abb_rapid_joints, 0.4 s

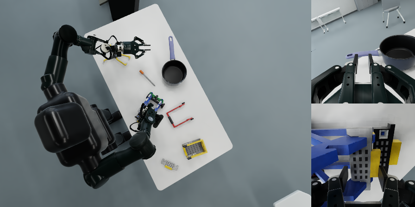R joints 97 1 -38 68 58 -11 -42, 326 -49 83, -10 13 -99, -88 -47 3, 53. L joints -61 48 11 -80 -78 -23 -14, 536 291 218, 90 -32 -28, -40 -87 -30, 24. Camera 320 -207 1512, 7 13 -99, 88 -47 0
T_ROB_R: MoveAbsJ [97.0,1.3,-37.7,68.2,58.2,-10.7,-42.1], vmax, fine, tool0;
T_ROB_R: g_MoveTo 52.5;
T_ROB_L: MoveAbsJ [-60.9,48.4,11.4,-79.8,-78.0,-22.7,-13.5], vmax, fine, tool0;
T_ROB_L: g_MoveTo 23.7;

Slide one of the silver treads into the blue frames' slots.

T_ROB_R: MoveAbsJ [98.9,-0.4,-37.3,70.9,58.5,-11.2,-42.0], vmax, fine, tool0;
T_ROB_R: g_MoveTo 52.1;
